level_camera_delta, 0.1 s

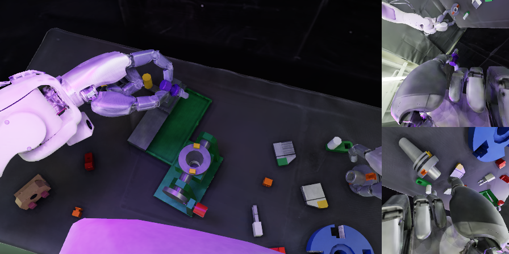R 374 701 189, -5 100 7, -12 7 -99, 50, tips -50 -63 202, -46 -122 202, -21 -75 99, -2 -79 92, 15 -87 82. L -40 469 275, 89 46 -7, 12 -8 99, 15, tips -42 85 194, -42 110 196, -20 75 102, 0 77 96, 19 83 84. Camera 796, 0 92 40, 100 0 0

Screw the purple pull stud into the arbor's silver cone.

R503504500500500499502t500499500i500500500 L500500500500500500485t500500500r500500500
